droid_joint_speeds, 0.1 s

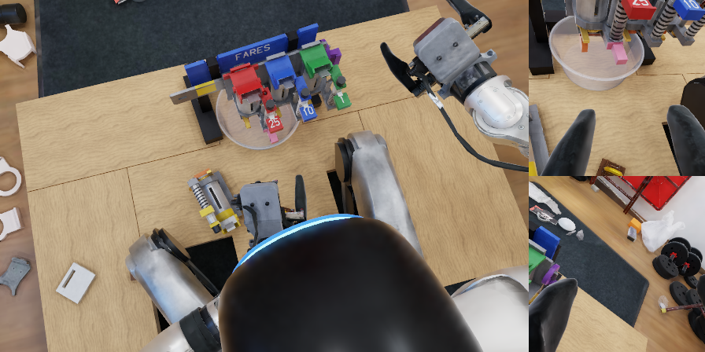R joints 4 -103 13 -18 67 -17 -22, 330 -271 469, 96 5 -27, 20 -82 53, 85. L joints -32 36 -69 -22 -51 2 54, 229 -36 303, 79 -41 -45, -35 -91 22, 56. Camera 118 34 942, 21 -9 -97, -38 -92 0

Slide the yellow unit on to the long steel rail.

[0.00, 0.00, 0.00, 0.00, 0.00, 0.00, 0.00, 0.00, 0.30, -0.19, 0.17, -0.24, -0.31, 0.29, 0.53, 0.33]
